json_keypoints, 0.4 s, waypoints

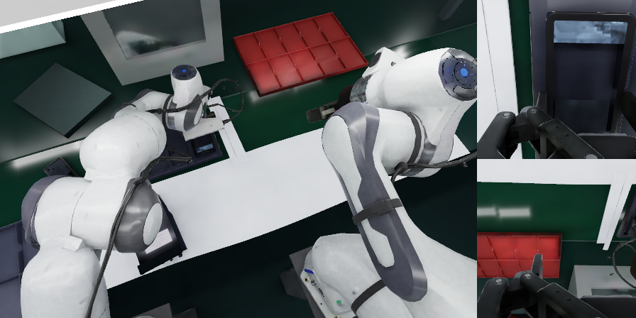R 350 -359 393, 47 0 -88, -1 100 0, 88. L 601 -58 42, 0 0 -100, -1 100 0, 76. Camera 65 -22 957, 38 -14 -91, -34 -94 0
{"right": {"points": [293.5, -359.6, 498.3, 350.4, -413.3, 392.4, 349.9, -304.9, 392.7]}, "left": {"points": [601.1, -57.9, 162.1, 600.6, -9.8, 42.0, 601.9, -106.3, 42.1]}}

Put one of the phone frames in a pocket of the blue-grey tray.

{"right": {"points": [293.8, -359.7, 498.2, 350.7, -413.3, 392.3, 350.2, -305.0, 392.6]}, "left": {"points": [601.8, -56.3, 160.6, 601.6, -20.8, 40.8, 602.7, -90.5, 40.4]}}
